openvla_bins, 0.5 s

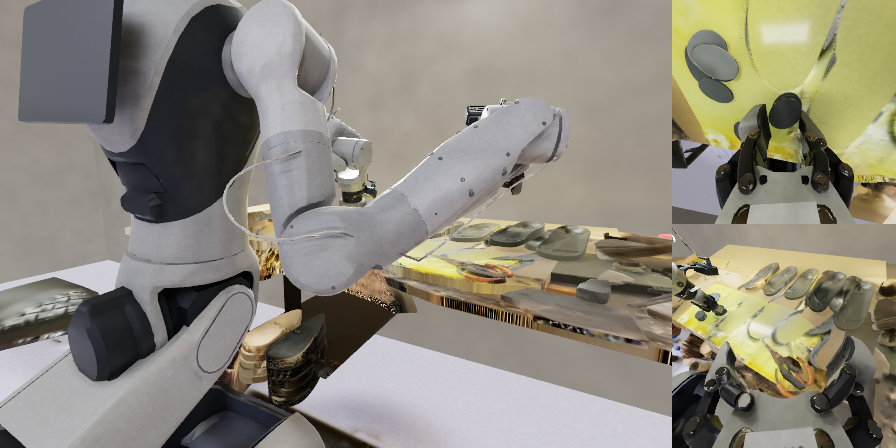R 293 -86 714, 17 13 98, 98 7 -18, 126. L 55 28 1025, 8 87 48, 85 19 -48, 39. Camera 235, -1 -98 -17

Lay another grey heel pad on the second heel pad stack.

128 128 128 128 128 128 255 128 131 129 128 128 128 48
